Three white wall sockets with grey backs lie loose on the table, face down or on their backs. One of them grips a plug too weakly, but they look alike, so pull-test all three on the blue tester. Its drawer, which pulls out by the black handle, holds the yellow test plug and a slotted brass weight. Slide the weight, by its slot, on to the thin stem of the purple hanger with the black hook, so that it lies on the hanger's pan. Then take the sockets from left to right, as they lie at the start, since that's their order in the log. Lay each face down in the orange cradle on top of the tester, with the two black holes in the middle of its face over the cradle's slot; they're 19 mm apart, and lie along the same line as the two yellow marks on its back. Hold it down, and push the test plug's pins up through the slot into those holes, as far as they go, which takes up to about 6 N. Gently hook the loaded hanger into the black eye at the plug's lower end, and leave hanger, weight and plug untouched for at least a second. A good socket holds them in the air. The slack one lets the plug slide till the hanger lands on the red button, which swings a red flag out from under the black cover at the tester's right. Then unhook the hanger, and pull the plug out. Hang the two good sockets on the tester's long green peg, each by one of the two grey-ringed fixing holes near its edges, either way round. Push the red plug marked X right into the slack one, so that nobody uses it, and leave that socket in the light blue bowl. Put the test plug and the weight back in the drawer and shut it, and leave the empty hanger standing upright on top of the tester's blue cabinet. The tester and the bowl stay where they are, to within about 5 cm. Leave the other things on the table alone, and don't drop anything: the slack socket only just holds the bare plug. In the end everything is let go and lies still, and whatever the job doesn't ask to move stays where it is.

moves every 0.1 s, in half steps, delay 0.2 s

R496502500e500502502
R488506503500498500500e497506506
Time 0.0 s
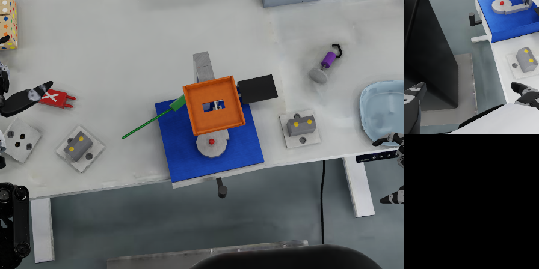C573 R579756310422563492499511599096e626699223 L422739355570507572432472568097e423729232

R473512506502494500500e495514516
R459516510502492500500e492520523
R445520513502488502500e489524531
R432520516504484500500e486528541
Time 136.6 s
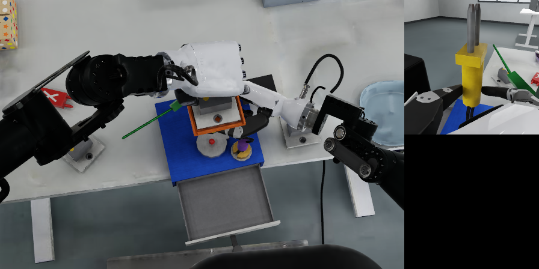C573 R504752330412514454453498588021e590710277 L504719330506598481597498522051e421667279

L495516494
L495516494
L495516494
L495516494
L495516494
L495516494
L495516494
L495516494
R502494500 L495516494
R502490502500498502490 L495516494
R502484504 L495516494
R500480504 L495516494
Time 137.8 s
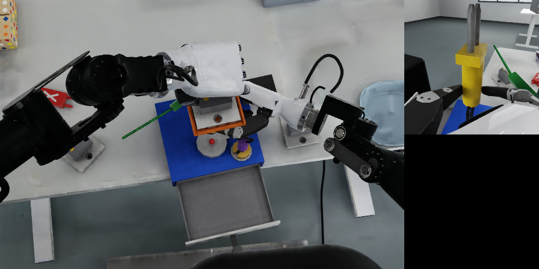C573 R505751330413514453452498588021e590710277 L504719330507598481597498522051e421667279

R500476504 L495516494
R501476506 L495516494
R500470504e515500493 L495516494
R500462504e517500491 L495516494
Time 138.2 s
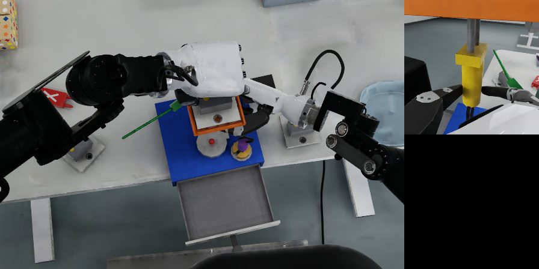C573 R505748330413514452452499588021e591709277 L504719330507598481597498522051e421667279

R500478500 L495516494
R502480500 L495516494
R502474500 L495516494
R502478500 L495516494
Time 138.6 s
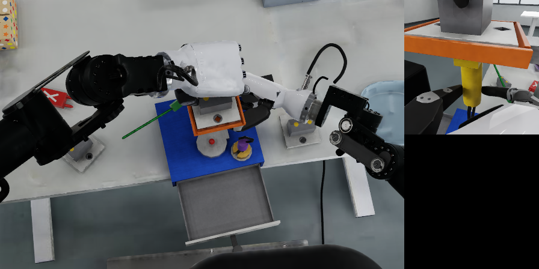C573 R504743330413514453452498588021e593708277 L504719330507598481597498522051e421667279

R502490500 L495516494
R502494500 L495516494
R500494500 L495516494
R500494500 L495516494
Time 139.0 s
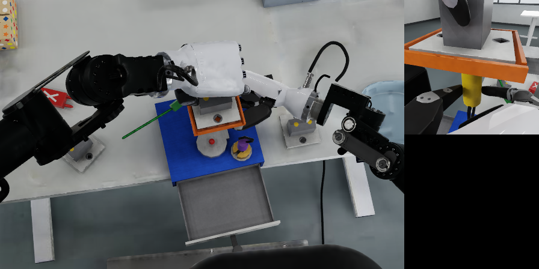C573 R505740330413514453452499588021e595707276 L504719330507598481597498522051e421667279

R500494500 L495516494
R500494500 L495516494
R500494500 L495516494
R498494500 L495516494
R498494502 L495516494
R498496502 L495516494
R498496502 L495516494
R498496502 L495516494
R500496502 L495516494
R500496500 L495516494
R500496500 L495516494
L495516494
L495516494
L495516494
R498496500500500502523 L495516494
R498498502500500502523 L495516494
R500498502500500500514 L495516494
R505526494497500492500 L495514494
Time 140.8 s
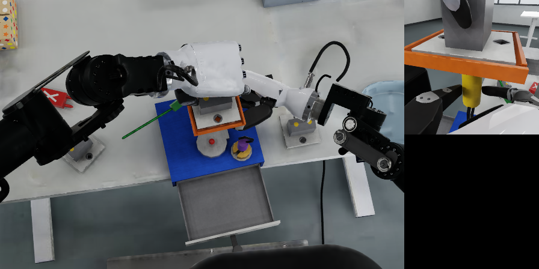C573 R504738331413512453452497588027e595707276 L504719330507598481597498522051e421667279

R504518496 L495514494
R504514498 L495516494
R504510500 L495516494
R512508505 L495514494
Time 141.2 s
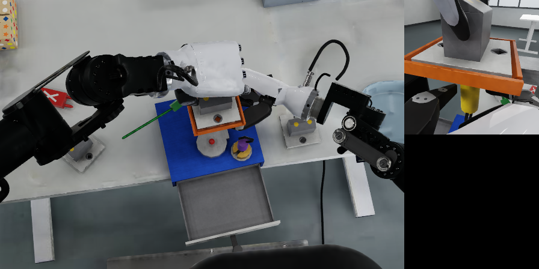C573 R504739331413513453452497588033e595707277 L504719330507598481597498522051e421667279

R521510510 L495514494
R525508514 L495516494
R521506514 L495516494
R519508508502502496500 L495514494
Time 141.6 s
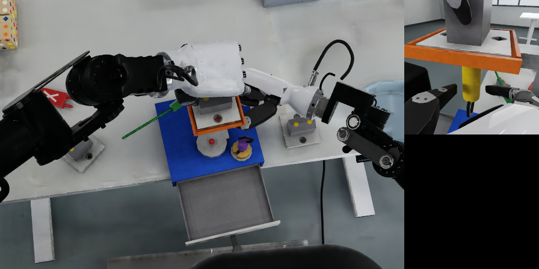C573 R507740332413513453452498588033e595707276 L504719330507598481597498522051e421667279

R520514502505502494500 L495514494
R524518500505504492500 L495516494
R526520500503504492500 L495516494
R526518500503504492500 L495514494
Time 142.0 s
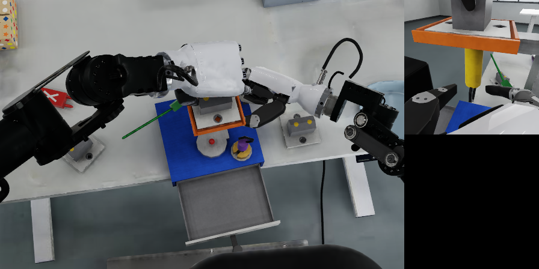C573 R511742333413516454453498588033e596707276 L504719330507598481597498522051e421667279

R518512502e509510487 L495514494
R518512498503502494500e509510487 L495516494
R519520492501502492500 L495516494
R525520494503504492500 L495514494
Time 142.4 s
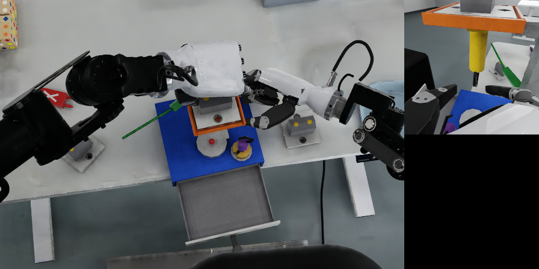C573 R516746333413521456455498589033e600707274 L504719330507598481597498522051e421667279

R524518496503504492500 L495514494
R524520496503502490500 L495516494
R524518496503502490500 L495516494
R520514498503502492500 L495514494
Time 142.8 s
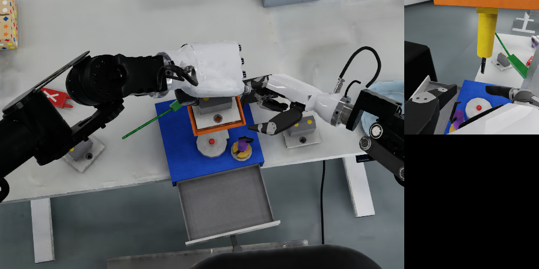C573 R520749332413527458456499590033e602707272 L504719330507598481597498522051e421667279

R518518496503500492500 L495514494
R516522497505500492500 L495516494
R516524497505498492500 L495516494
R518526498503498492500 L495516494
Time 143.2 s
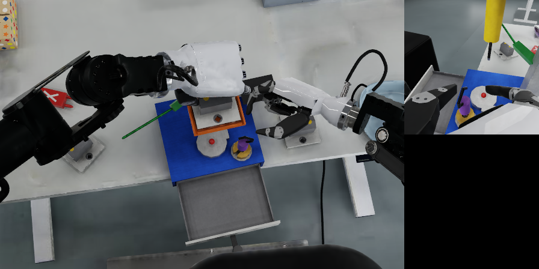C573 R523753331415533459457500590033e604706271 L504719330507598481597498522051e421667279

R516522497503498492500 L495514494
R512518497503498494500 L495514494
R512516499503500494500 L495516494
R506518501502500496500 L495516494
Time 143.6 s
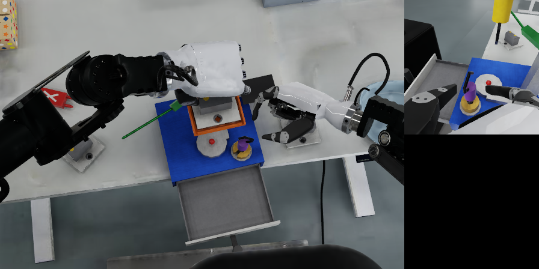C573 R526758330418538458455501589033e604706271 L504719330507598481597498522051e421667279

R500518500502498496500 L495514494
R494516497 L495514494
R494512499502496498500 L495516494
R494512499 L495516494
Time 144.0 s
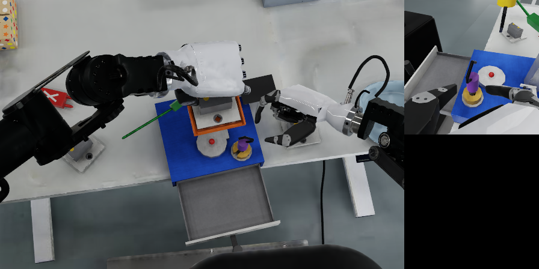C573 R527762330419542458454501589033e603707271 L504719330507598481597498522051e421667279

R494508501502498500500e488512501 L495514494
R494508501502498500500 L495514494
R496510498500498498500 L495516494
R496510498 L495516494
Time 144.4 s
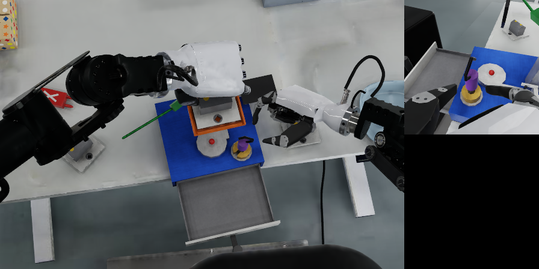C573 R527764330420543457453500588033e601709271 L504719330507598481597498522051e421667279

R496508500 L495514494
R496508500502498500500 L495514494
R496506500502496498500 L495516494
R496506502 L495516494
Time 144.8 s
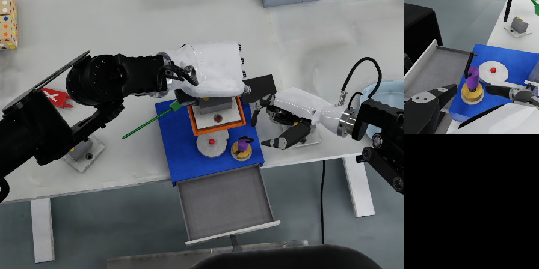C573 R526766329421544456452500588033e600709272 L504719330507598481597498522051e421667279

R494504501 L495516494
R494508501502498500500 L495514494
R496508502 L495514494
R496506502502498498500 L495516494
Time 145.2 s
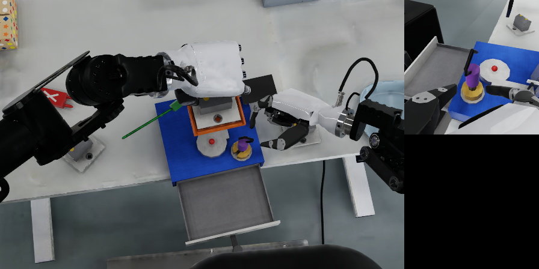C573 R526768329422545456451501587033e599710272 L504719330507598481597498522051e421667279

R496502502 L495516494
R498498502 L495516494
L495514494
L495514494
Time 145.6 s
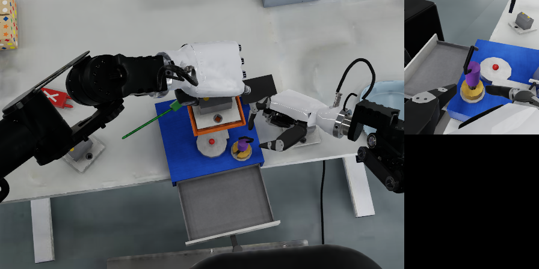C573 R525769329423545455450500586033e597710273 L504719330507598481597498522051e421667279

L495516494
L495516494
L495516494
L495514494
L495514494
L495516494
L495516494
L495514494
L495514494
R488504495 L495516494
R479508490 L495516494
R479510486 L495516494
R481512484 L495514494
R479512484 L495514494
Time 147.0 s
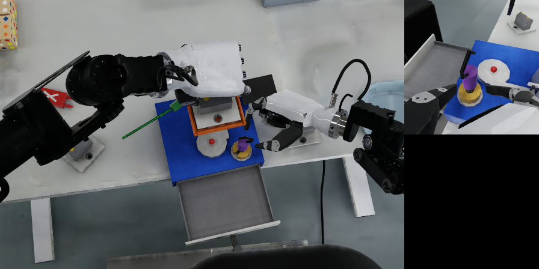C573 R523769328423546456450500586033e597711273 L504719330507598481597498522051e421667279

R479510484 L495516494
R485508489 L495516494
R493506493 L495516494
R496504496 L495514494
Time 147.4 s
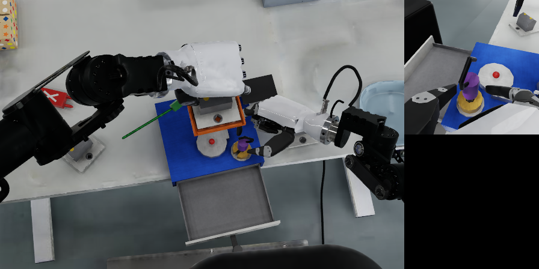C573 R519771326423546456450500586033e596712272 L504719330507598481597498522051e421667279

R500502496498498500470 L495514494
R500502496498498500470 L495516494
R500502498500500502489 L495516494
R498500500500500502492 L495514494
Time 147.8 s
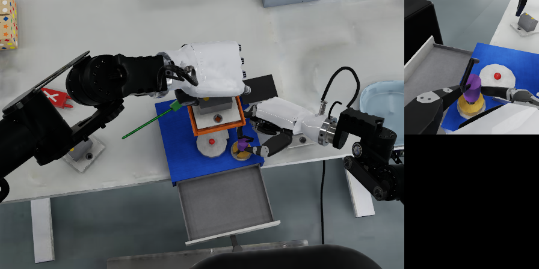C573 R519771326423546455449500586019e596712272 L504719330507598481597498522051e421667279

R500500500500500500492 L495514494
R500500498498500500492 L495516494
R500488498500504500490 L495516494
R502476500500508500490 L495514494
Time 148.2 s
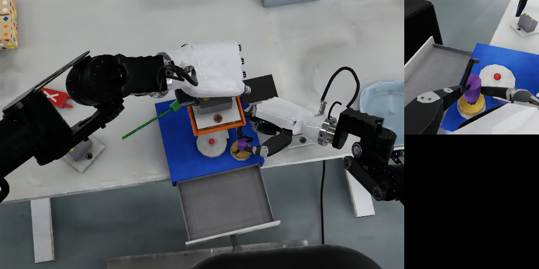C573 R519771326423545455449500586018e597712272 L504719330507598481597498522051e421667279

R504470500500510500490 L495514494
R506480499500508500490 L495516494
R508490499500514502490 L495516494
R510498499500524502490 L495514494
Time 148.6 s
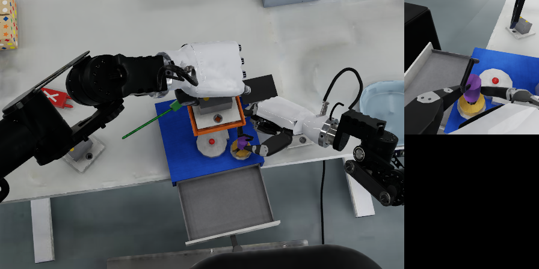C573 R519767325421546459454501589018e601712269 L504719330507598481597498522051e421667279

R510502495500524500490 L495514494
R511502493498522500490 L495516494
R510500497498522502490 L495516494
R510500497498522502490 L495514494
